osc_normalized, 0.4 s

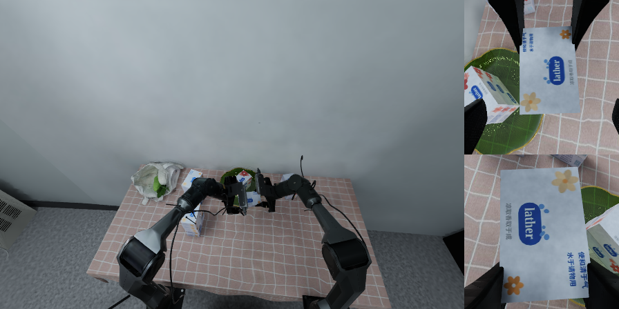R 371 -60 186, 12 58 -80, 96 14 24, 55. L 345 24 233, 29 -53 -80, -96 -14 -25, 99. Camera -43 29 962, 65 4 -76, 7 -100 1

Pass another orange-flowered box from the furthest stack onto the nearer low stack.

[0.000, 0.000, 0.000, 0.000, 0.000, 0.000, 0.71, 0.064, -0.087, -0.237, -0.026, 0.041, 0.034, -0.52]
